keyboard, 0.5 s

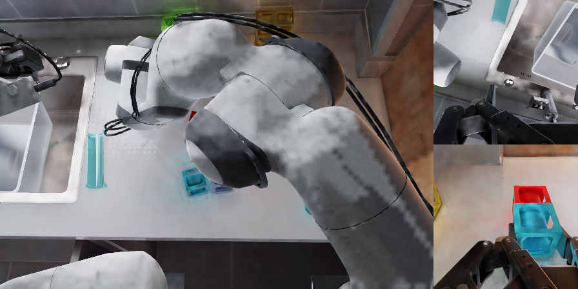R 34 881 499, 93 38 0, -1 1 -100, 45. L -391 598 360, -11 96 27, -93 0 -37, 88. Camera 912, -6 92 38, 100 7 0

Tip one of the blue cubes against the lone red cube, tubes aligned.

R> s1 x41
